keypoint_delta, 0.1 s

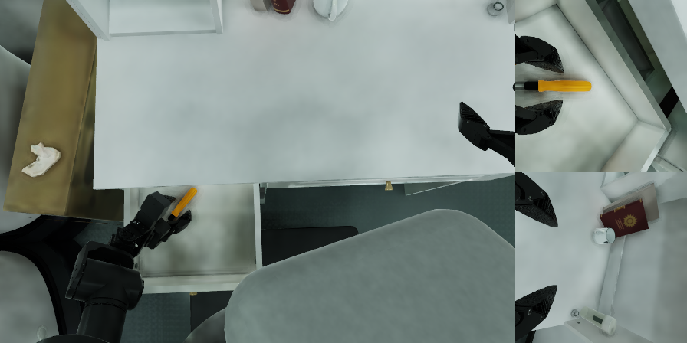R 386 630 236, -25 55 80, 95 -4 32, 92. L -207 1043 69, 35 83 43, 77 0 -63, 47. Camera 866, 0 99 16, 100 0 0

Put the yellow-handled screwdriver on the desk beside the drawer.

L502503502465500529534500473
